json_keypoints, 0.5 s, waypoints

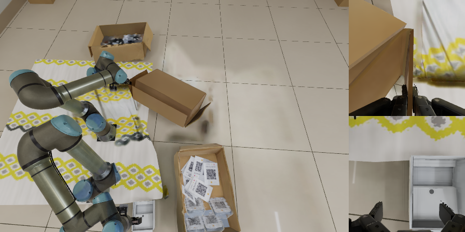R 255 -372 129, 0 0 -100, 100 2 0, 88. L 202 534 205, 50 34 -79, -86 25 -44, 8. Camera 513 -247 1218, 2 43 -90, 100 -5 0
{"right": {"points": [255.2, -372.1, 249.1, 201.3, -372.8, 129.1, 308.9, -370.3, 129.1]}, "left": {"points": [141.5, 493.2, 300.4, 189.7, 537.8, 199.0, 214.2, 530.6, 211.4]}}

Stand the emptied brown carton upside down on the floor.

{"right": {"points": [255.2, -372.2, 249.2, 201.4, -373.0, 129.2, 308.9, -370.3, 129.2]}, "left": {"points": [111.1, 463.0, 247.3, 172.6, 504.1, 152.3, 188.8, 497.2, 161.9]}}
